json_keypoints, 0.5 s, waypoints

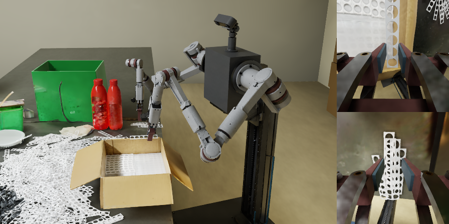R 385 -341 40, 7 18 -98, -35 -92 -19, 31. L 488 186 158, 5 -36 -93, -21 -92 34, 20. Camera 941 1678 839, -32 -88 -34, -94 34 0
{"right": {"points": [376.8, -362.2, 157.7, 394.3, -317.3, 44.9, 376.4, -364.2, 35.0]}, "left": {"points": [482.8, 228.4, 269.9, 484.2, 167.2, 164.7, 492.7, 204.2, 151.0]}}

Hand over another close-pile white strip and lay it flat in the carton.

{"right": {"points": [377.1, -362.3, 151.2, 394.0, -316.8, 38.4, 376.7, -364.5, 28.4]}, "left": {"points": [477.4, 226.0, 239.1, 479.2, 166.8, 133.1, 487.1, 201.1, 120.6]}}
